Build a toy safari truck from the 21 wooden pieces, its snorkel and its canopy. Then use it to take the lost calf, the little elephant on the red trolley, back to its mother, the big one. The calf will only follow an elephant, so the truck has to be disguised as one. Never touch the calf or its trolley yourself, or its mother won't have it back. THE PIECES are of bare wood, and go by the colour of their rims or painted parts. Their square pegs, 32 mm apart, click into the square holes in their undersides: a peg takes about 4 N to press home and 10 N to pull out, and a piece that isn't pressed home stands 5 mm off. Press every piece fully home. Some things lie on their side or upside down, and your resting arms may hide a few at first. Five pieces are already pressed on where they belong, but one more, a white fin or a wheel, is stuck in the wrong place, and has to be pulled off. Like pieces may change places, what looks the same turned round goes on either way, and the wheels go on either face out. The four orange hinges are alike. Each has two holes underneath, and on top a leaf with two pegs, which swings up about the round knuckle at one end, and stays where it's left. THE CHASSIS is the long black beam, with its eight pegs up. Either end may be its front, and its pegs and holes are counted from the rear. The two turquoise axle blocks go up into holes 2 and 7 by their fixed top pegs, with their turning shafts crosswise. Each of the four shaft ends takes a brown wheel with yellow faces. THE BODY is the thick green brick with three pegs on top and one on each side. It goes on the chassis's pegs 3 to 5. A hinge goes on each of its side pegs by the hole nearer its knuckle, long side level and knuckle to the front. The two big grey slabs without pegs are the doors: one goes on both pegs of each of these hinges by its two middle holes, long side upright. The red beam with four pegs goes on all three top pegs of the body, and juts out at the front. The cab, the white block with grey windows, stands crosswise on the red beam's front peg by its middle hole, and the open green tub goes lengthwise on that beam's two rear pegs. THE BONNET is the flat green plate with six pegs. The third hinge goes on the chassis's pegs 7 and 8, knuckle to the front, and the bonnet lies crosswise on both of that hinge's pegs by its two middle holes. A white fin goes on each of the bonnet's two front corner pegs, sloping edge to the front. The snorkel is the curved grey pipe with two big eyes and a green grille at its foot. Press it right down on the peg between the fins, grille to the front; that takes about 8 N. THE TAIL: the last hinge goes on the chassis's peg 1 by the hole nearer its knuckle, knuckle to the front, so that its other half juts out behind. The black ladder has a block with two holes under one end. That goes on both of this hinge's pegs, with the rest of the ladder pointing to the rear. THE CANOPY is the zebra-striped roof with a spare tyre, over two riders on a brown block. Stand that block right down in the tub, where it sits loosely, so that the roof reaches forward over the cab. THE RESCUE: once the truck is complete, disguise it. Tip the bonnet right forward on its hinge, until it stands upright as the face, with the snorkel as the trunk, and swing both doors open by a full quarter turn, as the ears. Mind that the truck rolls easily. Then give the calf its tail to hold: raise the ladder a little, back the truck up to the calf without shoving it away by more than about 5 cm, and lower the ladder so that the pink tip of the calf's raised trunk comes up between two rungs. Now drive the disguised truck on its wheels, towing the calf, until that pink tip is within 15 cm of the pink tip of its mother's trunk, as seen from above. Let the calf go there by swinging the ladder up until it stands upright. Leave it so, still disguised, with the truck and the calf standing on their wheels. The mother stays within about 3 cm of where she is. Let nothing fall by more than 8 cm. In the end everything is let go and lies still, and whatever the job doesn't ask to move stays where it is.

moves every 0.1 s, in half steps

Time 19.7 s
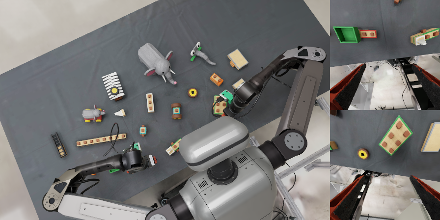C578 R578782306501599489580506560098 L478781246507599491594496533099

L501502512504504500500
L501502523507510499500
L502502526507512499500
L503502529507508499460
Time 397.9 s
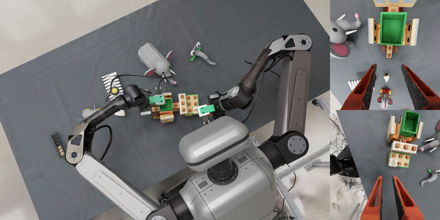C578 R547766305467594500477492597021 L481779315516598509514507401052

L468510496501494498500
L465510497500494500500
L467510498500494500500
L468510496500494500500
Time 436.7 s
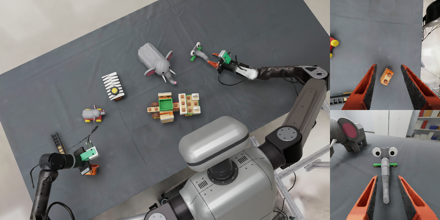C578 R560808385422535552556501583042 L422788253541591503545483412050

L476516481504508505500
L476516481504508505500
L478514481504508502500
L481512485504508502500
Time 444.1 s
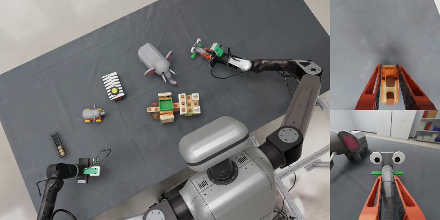C578 R549802391420535549553501585023 L416807243532595500499500400031

R501472498503498504490 L506484506
R501470494503498506490 L513486514
R500466491503496506490 L518484521
R499464488503496504490 L518484521503500499490
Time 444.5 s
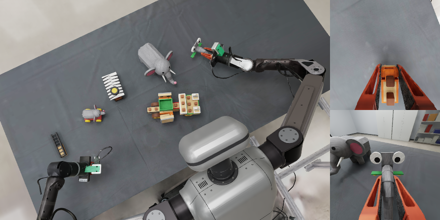C578 R549796390418532548551502586023 L419804245533594501501501400031

R502464492503496504490 L517484523
R500464491502496505490 L515484522
R502464492504496505490 L519484524
R501472494 L514490517502502501490
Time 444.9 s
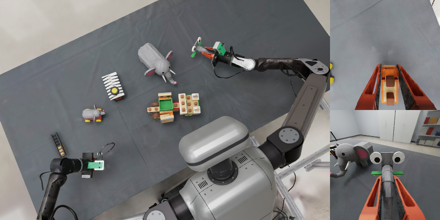C578 R549791388416529546549502587023 L422802249533594502502502400031

R500474491503498504490 L512492516
R499474486500496504490 L515490519
R497472480502494505490 L519488524503502499490
R499470481502494505490 L519488524
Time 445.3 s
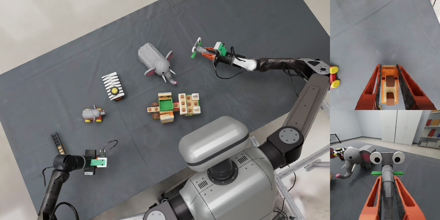C578 R548787385414527544546503589023 L426801253533594503500503400031

R499470481502496505490 L517490523
R499470481503496504490 L518490526503502499490
R499470481503494504490 L520490527
R499474486500496504490 L515490522
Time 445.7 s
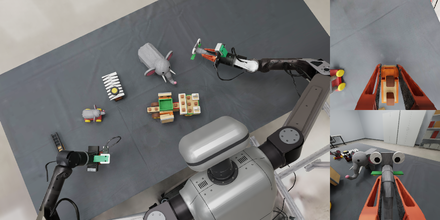C578 R547782381412524541543504590023 L429799257534594503500503400031

R500476484498500504490 L515490522501504498490
R498476478494502503490 L517492523
R497476476491504504490 L518492526
R500474479492506502490 L519490524502502501490
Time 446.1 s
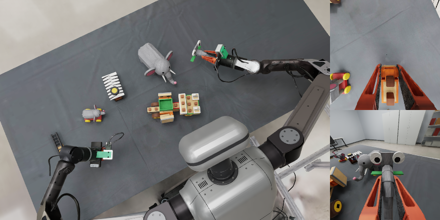C578 R547779377412525540544509590023 L433798262534594503499504400031

R498476478492506502490 L519490524
R498474478491504504490 L519490524501504498490
R498474478493504505490 L518490526
R501478482495504502490 L514492521
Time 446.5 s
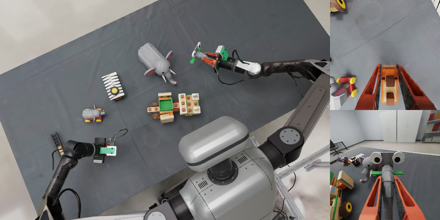C578 R546775373413526541546515588023 L436797265535594504496505400031

R499482481494502499490 L515494519
R498482478493502496490 L516492520500502500490
R496480478493502496490 L519492524
R497478476493500496490 L519492524
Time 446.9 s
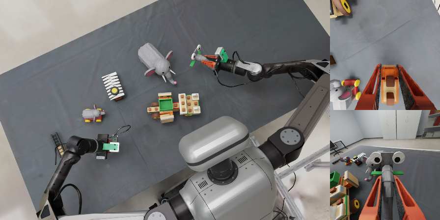C578 R545773368414531540547518586023 L440796270535593503496505400031

R497478476493500496490 L521492525500504500490
R498478478493500496490 L519490524
R496480478493500496490 L519492524
R499482481 L515494519
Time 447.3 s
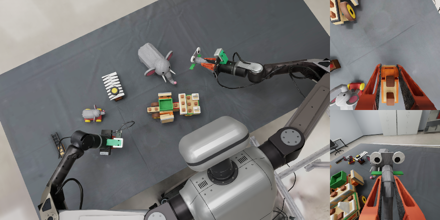C578 R544770364415536538548522585023 L444795274536593503495505400031

R498484483497500496490 L516494520
R500488484498500492490 L515492522502502501490
R498486483498498490490 L519492524
R494484481500498491490 L519492524
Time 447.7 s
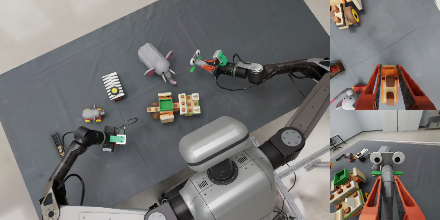C578 R544769361417542537549520585023 L447794278536593503494505400031

R496484482499498493490 L520492527
R495484479499498493490 L520492527
R495486479498498490490 L518492526500502500490
R495488484499498493490 L514492521
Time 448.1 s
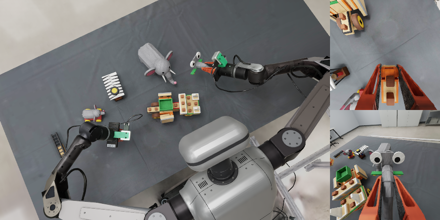C578 R545768358420547537550518585023 L451793282536593503493506400031

R492486485501498494490 L513492523
R494490486502498492490 L513494523
R493490483500498491490 L516494525
R493488483500498491490 L518494526
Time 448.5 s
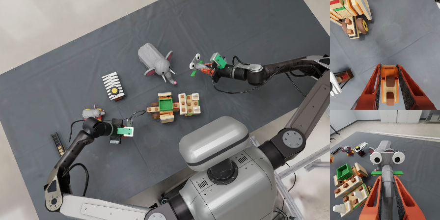C578 R544767355423553536550515585023 L455793286536593503493506400031

R493488483502498492490 L517492527
R492488482502498492490 L517492527
R493490483503498490490 L515492526
R492490485502498492490 L512494520
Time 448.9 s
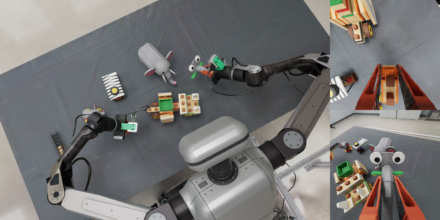C578 R544766353427558536551511585023 L459792291536593503493506400031

R492490485502498492490 L511494522
R494492486502498492490 L515494524
R493490483500496491490 L517494527499498502490
R493492483501496489490 L517494527
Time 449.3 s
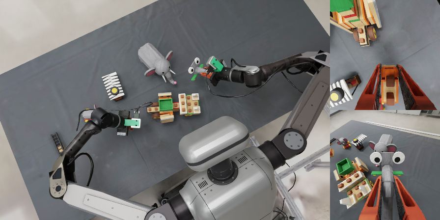C578 R544766351431563536552508585023 L463791295536593503493505400031

R492490485503496490490 L515494526
R491490484503496490490 L515492526499498502490
R493490483501496489490 L515492526
R493492487501496494490 L509494516
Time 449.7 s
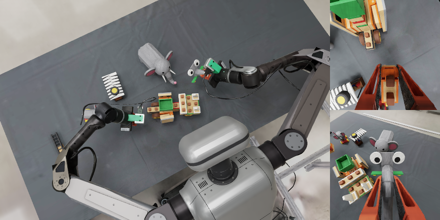C578 R543765348436568535551504586023 L467790299536593502494505400031

R492492489503496495490 L509496516499498502490
R496494486500494491490 L509496521497496501490
R496494482501492489490 L515494526499496502490
R494490486501492489490 L518492526
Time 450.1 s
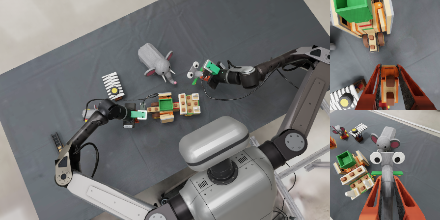C578 R543765346439572533548501588023 L469790303536593502496504400031

R495492484501492489490 L518492526499498502490
R493492487501494489490 L515494524499496502490
R493492487502492488490 L515494524499496502490
R492492485502490488490 L515494524497494501490
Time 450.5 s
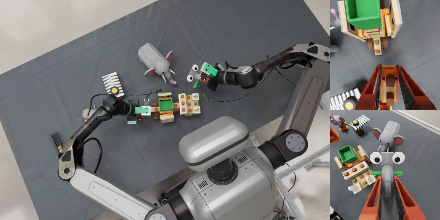C578 R543764343444577530544498590023 L473790306535593502498503400031

R492492485502488488490 L515494526496494503490
R494494486500488487490 L517494527498494504490
R495494493501492489490 L514494521
R494494490503490486490 L512494520499492502490
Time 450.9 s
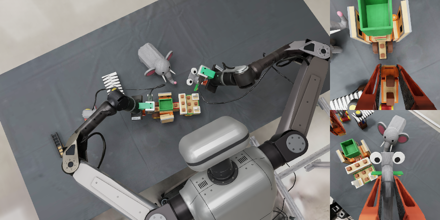C578 R542764340450583525536493593023 L477789311534594502503501400031

R495494484501486480490 L513494523496486503490
R492492482501484482490 L513494523496488503490
R490492481501482478490 L508494515
R493494476500480470490 L499496506
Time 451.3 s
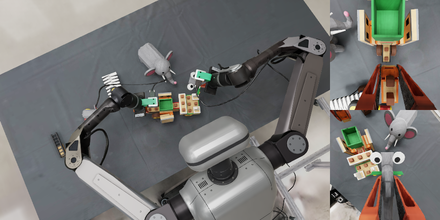C578 R542764337459589520526490596023 L479789314534594503509500400031

R489494474498478470490 L494496503
R486494472498478470490 L494496503
R487496473496480469490 L495496502
R488498471493478467490 L495498502
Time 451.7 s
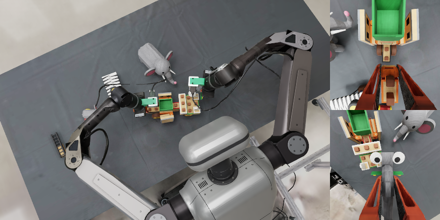C578 R542764331480597512508490599023 L479789314534594503509500400031

R489500469491480470490 L495498502
R488502468492482473490 L495498502
R490502476496488482490 L495498502
R491506479498492492490 L495498502
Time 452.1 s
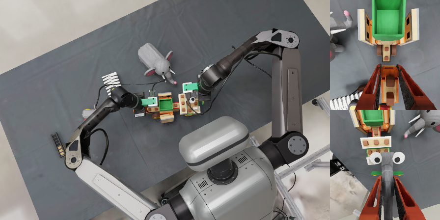C578 R541764326494600506497494600023 L479789314534594502509499400031

R495512479497492496490 L495496502
R498514478497492496490 L497498501
R499516477496492495490
R500514479496494495490
